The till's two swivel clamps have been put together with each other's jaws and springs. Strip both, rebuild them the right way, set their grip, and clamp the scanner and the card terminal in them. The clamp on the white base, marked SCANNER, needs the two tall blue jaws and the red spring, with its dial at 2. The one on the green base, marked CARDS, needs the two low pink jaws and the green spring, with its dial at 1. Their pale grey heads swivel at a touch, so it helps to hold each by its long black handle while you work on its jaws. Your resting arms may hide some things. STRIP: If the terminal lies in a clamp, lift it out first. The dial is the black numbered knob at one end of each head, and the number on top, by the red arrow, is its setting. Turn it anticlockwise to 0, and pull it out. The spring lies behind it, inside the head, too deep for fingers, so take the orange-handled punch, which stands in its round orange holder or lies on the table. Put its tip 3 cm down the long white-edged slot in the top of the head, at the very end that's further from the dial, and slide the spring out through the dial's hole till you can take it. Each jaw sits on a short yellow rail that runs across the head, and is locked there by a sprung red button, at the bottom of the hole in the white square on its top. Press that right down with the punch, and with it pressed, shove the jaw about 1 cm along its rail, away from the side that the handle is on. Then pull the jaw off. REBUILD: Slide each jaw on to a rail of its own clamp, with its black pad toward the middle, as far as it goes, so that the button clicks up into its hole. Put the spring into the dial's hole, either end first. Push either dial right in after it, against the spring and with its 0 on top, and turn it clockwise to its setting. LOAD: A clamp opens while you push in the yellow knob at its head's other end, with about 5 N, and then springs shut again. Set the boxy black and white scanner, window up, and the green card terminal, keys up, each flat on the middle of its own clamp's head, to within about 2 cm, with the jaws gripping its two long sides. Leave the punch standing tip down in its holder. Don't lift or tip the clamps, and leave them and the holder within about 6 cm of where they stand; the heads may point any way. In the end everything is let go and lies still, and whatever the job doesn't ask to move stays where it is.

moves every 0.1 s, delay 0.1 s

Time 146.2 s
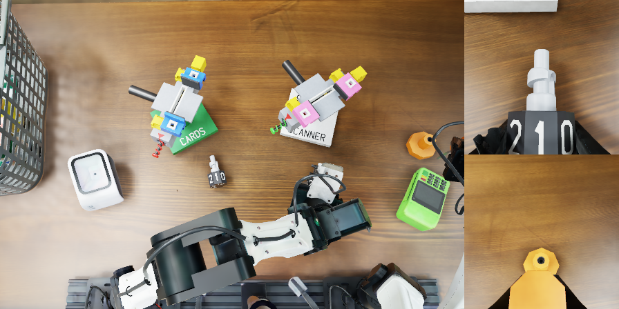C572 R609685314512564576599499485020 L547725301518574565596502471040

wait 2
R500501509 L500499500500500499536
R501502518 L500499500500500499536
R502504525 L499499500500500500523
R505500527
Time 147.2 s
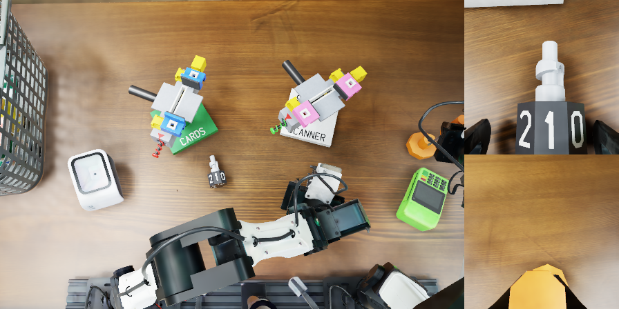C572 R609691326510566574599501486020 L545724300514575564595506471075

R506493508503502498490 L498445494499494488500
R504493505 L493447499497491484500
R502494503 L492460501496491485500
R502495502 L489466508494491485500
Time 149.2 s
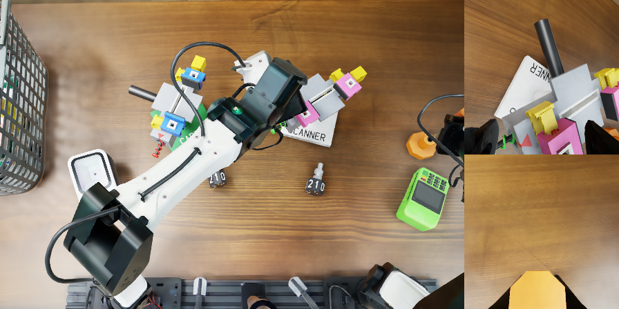C572 R611689328512564576599499484020 L526686345536574557581445521063

L503517537492494485500
L505520531492494486500
L506520524492495488500
L506518518493495489500
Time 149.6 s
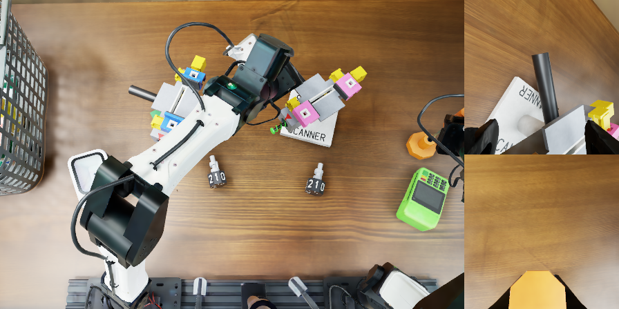C572 R611689328512564576599499484020 L527690355541573555572437530063

L505515516494496490500
L503514514495496492500
L502511511496497494500
L502511509496497495500
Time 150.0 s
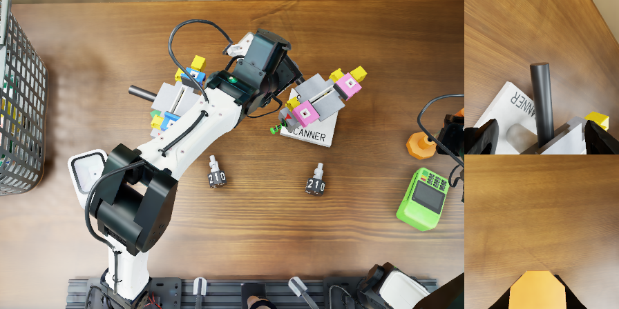C572 R611689328512564576599499484020 L528693358543572555567434534063

L502511508496498495500
L501512510497497495500
L501513510497497495500
L501514509496497495500
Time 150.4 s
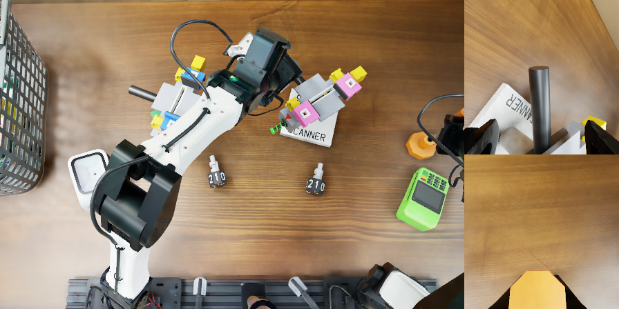C572 R611689328512564576599499484020 L529694360545571555563432537063

L500513507496498496500
L499510506497499497500
L499507505
L499506505
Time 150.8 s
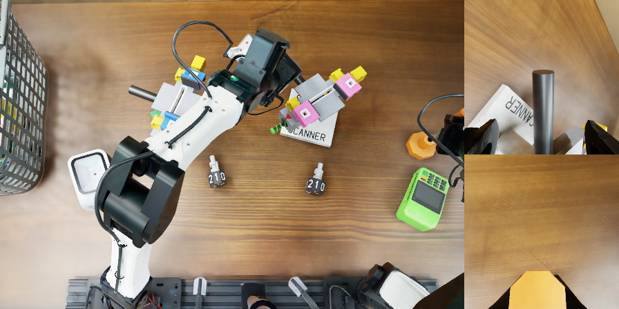C572 R611689328512564576599499484020 L529696360545571554561431539063

L499506505
L499506504
L499506503
L499504502
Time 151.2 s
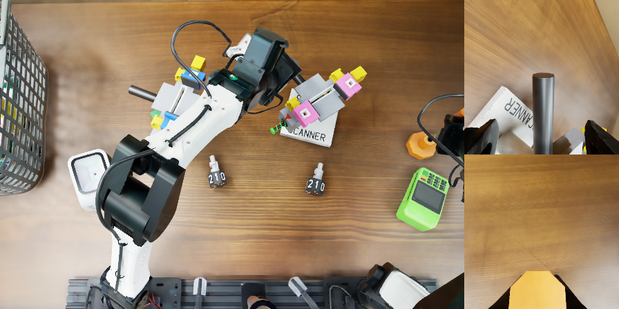C572 R611689328512564576599499484020 L529697361546571554560431540063

L500502501
hold
hold
hold
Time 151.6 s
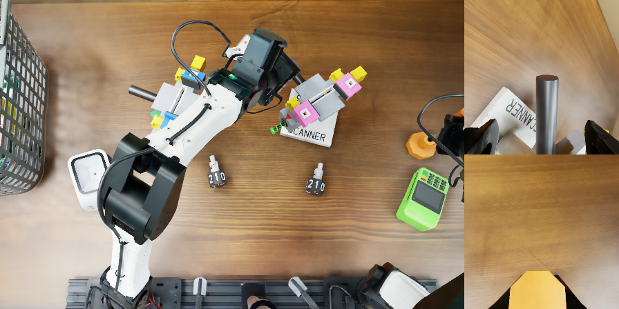C572 R611689328512564576599499484020 L529697362546571553560431540063

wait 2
R500503498 L504505506
R500507497 L508508511
R499507497 L507509510
R497509496 L506510507
R496511495 L506508506
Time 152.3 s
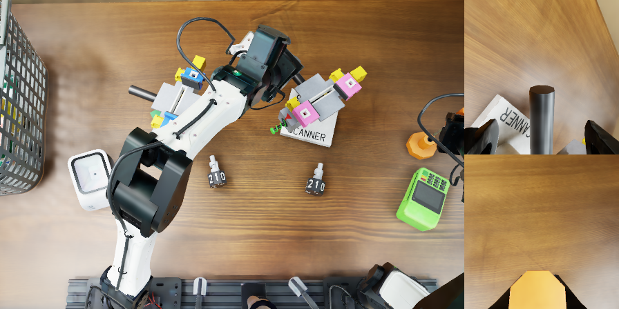C572 R611688328513563577599499484020 L532700365546571553560431540063

R496511495 L507507506500501499500
R496511495 L505506504
R496510495 L505506502
R497506496 L505505503
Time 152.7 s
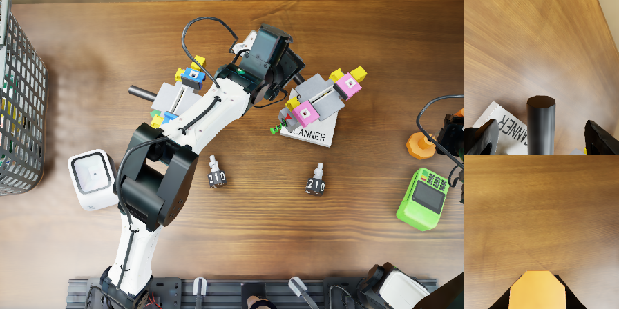C572 R611690328513564576599499484020 L533702367547571553560430540063

R499503498 L505505504
L506506503
L504505502
L503503500
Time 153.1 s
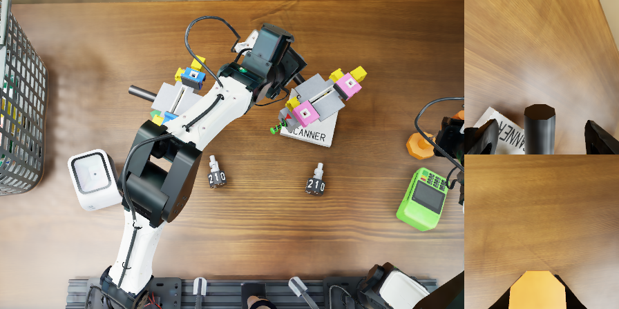C572 R610691327512564575599500484020 L534704369547571553560430540063

L503501499
L503500499
L502501498
L502502498
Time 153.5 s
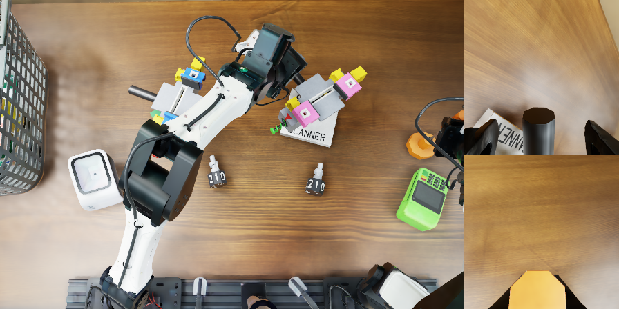C572 R610691327512564576599500485020 L534704369547570553559430540063

L502502498
L502502498
L502502498
L501501498
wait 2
R500502500 L500500499500500500460
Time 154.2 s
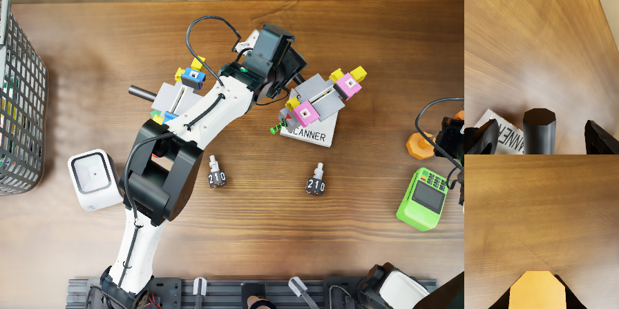C572 R610691327512564576599500485020 L534704369547570553560430540053

R500505500 L499501499500500500460
R500507500 L499501499500500501472
R499509499 L499501499500500501491
R499510500 L499501499500500500494
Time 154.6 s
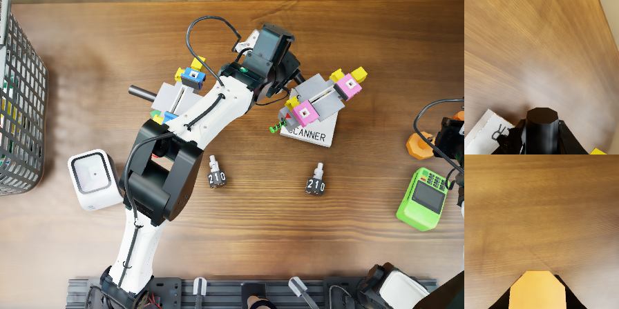C572 R610692327513563577599499485020 L534704369547570553560430539020

R499512500 L500500499500499500494
R500510500 L499501499500499500494
R500509500 L499501499500500500504
R499508500497500502490
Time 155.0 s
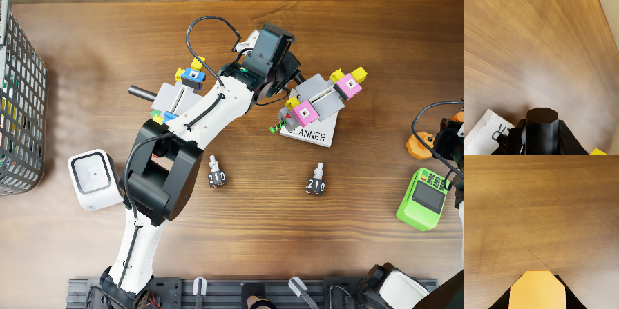C572 R611693327513562577599498485020 L534704369547570553560430539020

R499508500497500502490
R499508500497500502490
R499508500497500502490
R499508500497500502490
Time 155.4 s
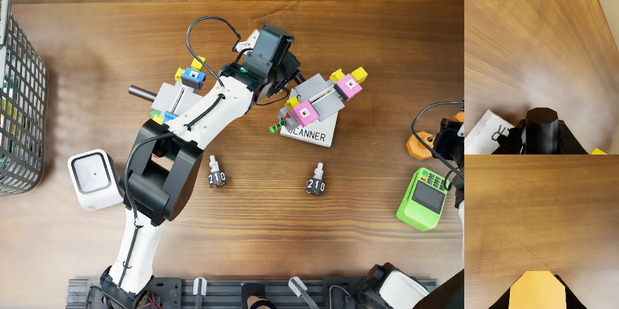C572 R611694327513563577599498485020 L534704369547570553560430538020

R499505500
hold
hold
hold
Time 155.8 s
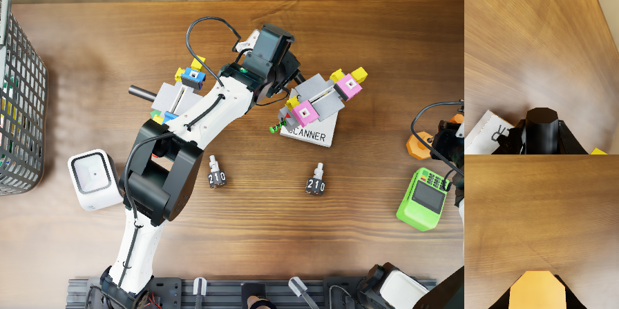C572 R611695327512565575599499485020 L534704369548570554560430538020

R500498501
R501498501
R501497501
R501498501
R500498502
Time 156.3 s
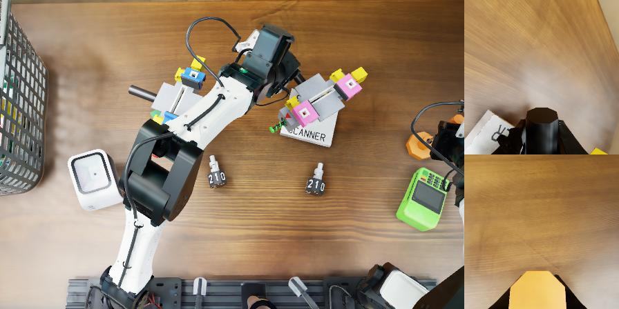C572 R610695327512565575599499485020 L534704369548570554560430538020

R500498502
R500498501
R501501501
R501504501
R500507501
R499510500
R498513498
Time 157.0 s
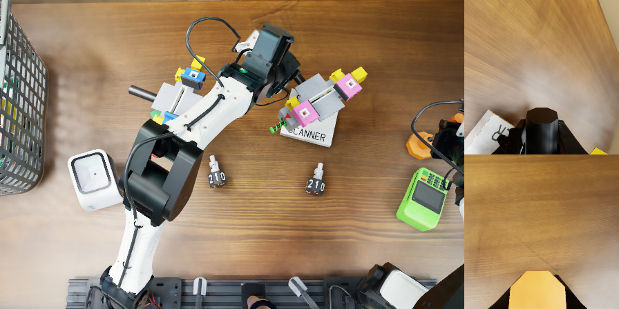C572 R611696328512564576599499485020 L534704369547570554560430539020

R498516497
R498514497
R498511497
R498508497
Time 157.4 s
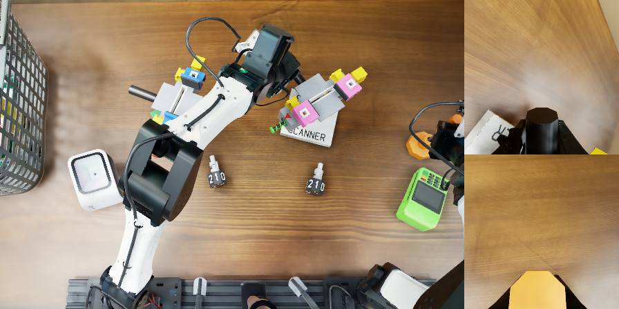C572 R611698328512564575599499484020 L534704369547570554560430539020

R498508496
R497508497500499500528
R497507497500499500528
R497506497500499500521
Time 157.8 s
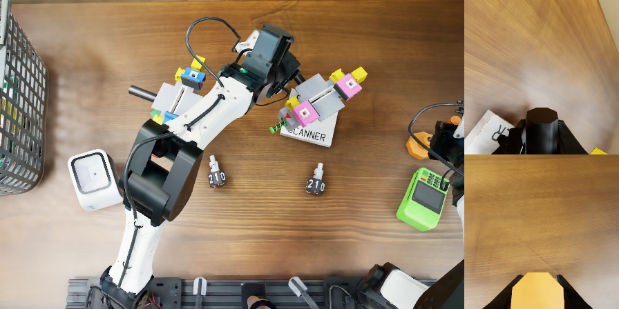C572 R611699328512564576599500485046 L534704369547570554560430539020

R499505497
R500503498
hold
R499495490
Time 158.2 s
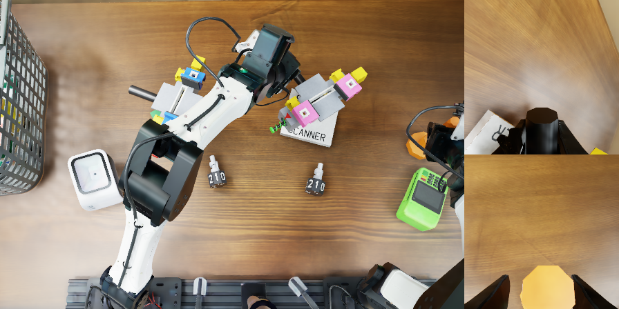C572 R610700327511564576599500485046 L534704369547570554560430539020

R498490480
R494483469501498499500
R492476466503495498500
R492482477503494498500
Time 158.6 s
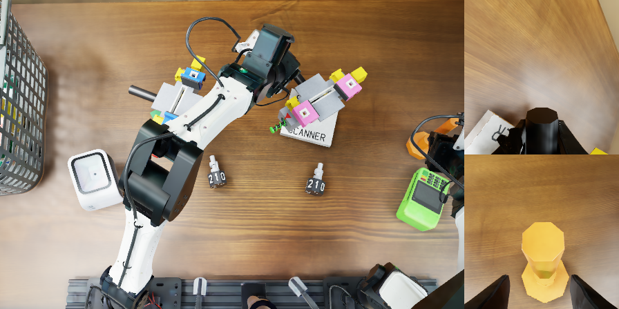C572 R609696317511565575599501485046 L534704369547570554560430539020

R479485488504487498527
R465490493503480499527
R470492495503483499513
R469488504505484498500
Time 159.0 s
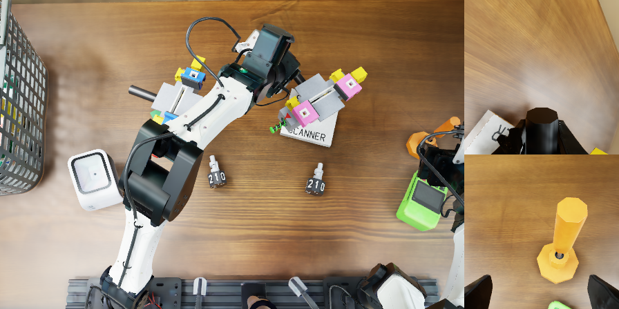C572 R603693314501563577600501497073 L534704369547570554560430539020

R462489510504485499500
R455489513503484500500
R467491509502489501500
R470491511502491501500
